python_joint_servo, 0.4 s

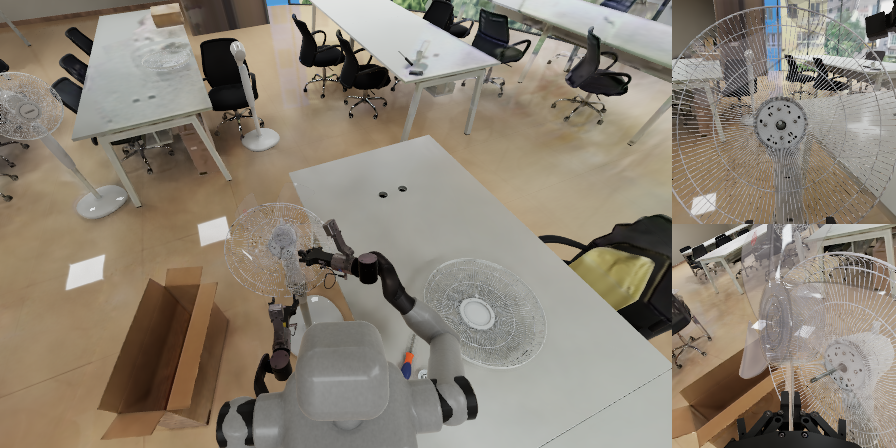R joints 41 21 -38 -105 72 45 -10, 498 97 334, 51 82 -25, 76 -57 -33, 2. L joints 30 11 13 -127 -8 17 20, 418 188 156, 98 2 -21, 2 -100 0, 71. Camera -107 5 1189, 65 -3 -76, -9 -100 -3
right.servo_j([0.724, 0.361, -0.671, -1.832, 1.252, 0.787, -0.175])
right.gripper.move(0.002)
left.servo_j([0.518, 0.200, 0.222, -2.219, -0.140, 0.300, 0.355])
left.gripper.move(0.071)

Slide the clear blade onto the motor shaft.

right.servo_j([0.966, 0.358, -0.937, -1.524, 1.000, 0.716, 0.261])
right.gripper.move(0.000)
